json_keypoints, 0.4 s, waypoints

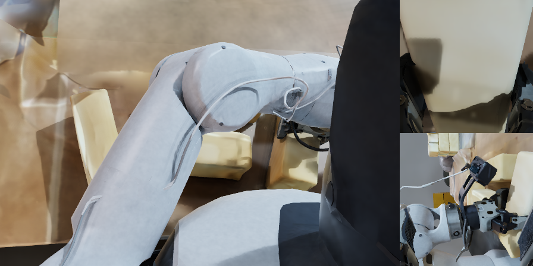R 374 -349 250, 56 80 -23, 0 -27 -96, 108. L 339 -216 82, 14 -10 -98, -32 -95 5, 86. Camera 11 200 847, 39 -21 -90, -8 -98 20
{"right": {"points": [307.6, -445.0, 277.7, 374.2, -331.4, 312.1, 374.2, -366.7, 188.6]}, "left": {"points": [321.6, -203.8, 200.5, 321.8, -265.8, 84.8, 355.8, -165.2, 79.8]}}

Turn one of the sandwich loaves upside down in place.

{"right": {"points": [307.5, -445.2, 277.9, 374.2, -331.4, 312.8, 374.0, -367.1, 188.0]}, "left": {"points": [325.2, -201.3, 200.8, 333.4, -243.2, 83.9, 353.6, -180.7, 81.4]}}
